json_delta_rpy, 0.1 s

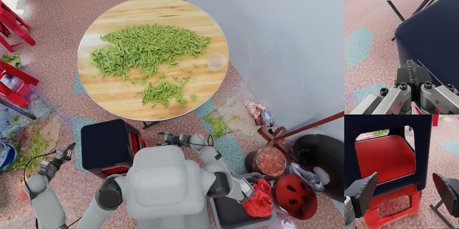R 305 55 683, 26 85 -46, 96 -27 5, 71. L 293 553 796, 78 -27 -57, -42 -90 -15, 0. Camera -6 -40 1935, 36 -2 -93, -9 -100 -1

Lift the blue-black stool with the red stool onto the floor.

{"right": {"position": {"x": -0.6, "y": 9.1, "z": -5.5}, "rotation": {"roll": -0.6, "pitch": 0.3, "yaw": 1.7}, "grip": 0.69}, "left": {"position": {"x": -2.2, "y": 1.4, "z": -3.0}, "rotation": {"roll": 0.4, "pitch": 0.5, "yaw": -0.4}}}
